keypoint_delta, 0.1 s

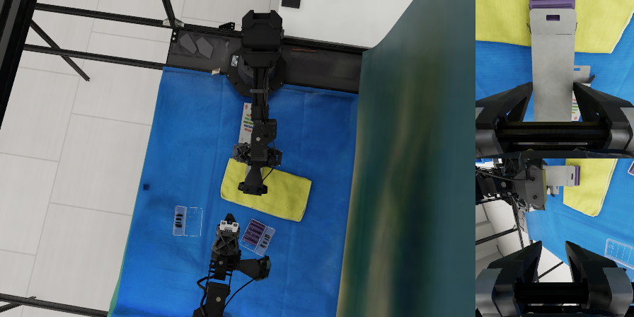R -25 1069 20, 12 65 75, -11 76 -64, 30. L 59 1232 244, 2 98 20, -99 -1 14, 54. Camera 1302, 0 98 18, 100 0 0

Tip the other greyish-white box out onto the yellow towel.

R499499501500501498502495504 L498490508512499507492498509
